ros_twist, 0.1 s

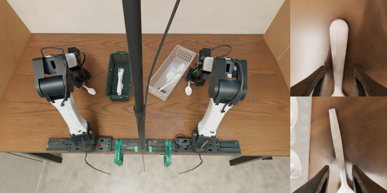R 358 -256 18, 25 16 -96, -37 -90 -25, 33. L 341 350 15, 10 14 -99, 80 -59 0, 42. Camera -182 -16 838, 48 1 -88, 1 -100 -1

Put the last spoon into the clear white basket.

right_twist: {linear: {x: 0.000, y: 0.000, z: 0.000}, angular: {x: 0.00, y: 0.00, z: 0.00}}
right_gripper: {position: 0.033}
left_twist: {linear: {x: 0.005, y: 0.001, z: 0.004}, angular: {x: 0.00, y: 0.00, z: 0.00}}
left_gripper: {position: 0.044}
